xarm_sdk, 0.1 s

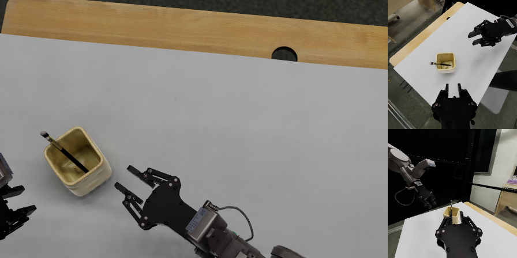R 326 93 176, 50 87 0, 87 -50 0, 23. L 283 256 141, 39 -47 -79, -77 -64 0, 28. Camera 149 -23 1087, 28 3 -96, 11 -99 0
right.set_servo_cartesian([325.6, 92.9, 175.6, 77.9, -89.9, 162.4])
right.set_gripper_position(277)
left.set_servo_cartesian([283.0, 255.8, 141.4, 179.7, -37.7, -49.8])
left.set_gripper_position(345)

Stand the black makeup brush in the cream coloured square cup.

right.set_servo_cartesian([323.2, 86.4, 178.7, 44.6, -90.0, 195.5])
right.set_gripper_position(286)
left.set_servo_cartesian([283.2, 255.7, 141.6, 179.7, -37.8, -49.8])
left.set_gripper_position(358)
